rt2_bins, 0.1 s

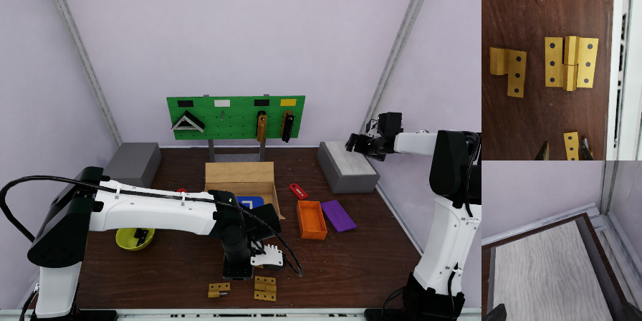R 556 -470 136, 76 -1 -65, -20 -95 -23, 94. L 105 -7 74, -1 -15 -99, -100 7 -1, 24. Camera -162 2 664, 77 0 -63, 0 -100 0

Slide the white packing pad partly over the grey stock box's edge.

0 128 128 128 128 128 128 0 132 137 131 129 129 131 190
